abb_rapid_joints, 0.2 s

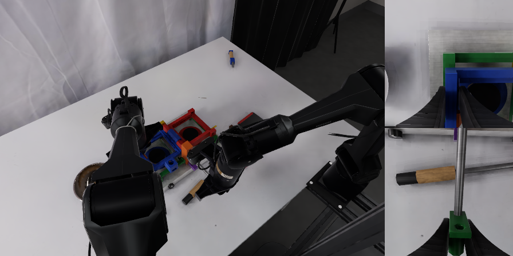R joints 56 104 -70 -6 57 65, 181 3 79, 12 0 -99, 2 -100 0, 16. L joints -28 116 -89 2 57 -28, 405 120 82, 17 -2 -99, 3 -100 2, 14. Camera 0 227 697, 49 -37 -79, -60 -80 0
T_ROB_R: MoveAbsJ [55.6,104.2,-70.0,-6.2,57.3,64.6], vmax, fine, tool0;
T_ROB_R: g_MoveTo 16.0;
T_ROB_L: MoveAbsJ [-28.2,116.4,-89.4,2.2,57.0,-27.7], vmax, fine, tool0;
T_ROB_L: g_MoveTo 14.2;

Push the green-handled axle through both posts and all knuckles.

T_ROB_R: g_MoveTo 0.8;
T_ROB_L: MoveAbsJ [-27.6,117.2,-90.0,1.7,57.4,-27.5], vmax, fine, tool0;
T_ROB_L: g_MoveTo 0.0;
